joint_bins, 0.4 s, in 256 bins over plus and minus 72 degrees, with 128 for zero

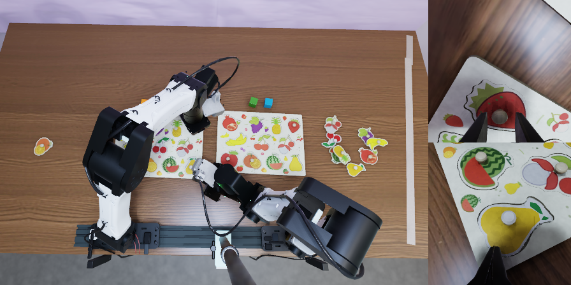R joints 53 98 17 43 -7 -7, 184 39 18, 36 70 -61, 90 -44 2, 0. L joints -30 124 88 -56 0 29, 347 59 26, -1 1 -100, -85 -53 0, 23. Camera 60 0 795, 29 -1 -96, 1 -100 1

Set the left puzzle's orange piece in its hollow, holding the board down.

128 128 128 128 128 128 0 144 111 113 126 129 144 83
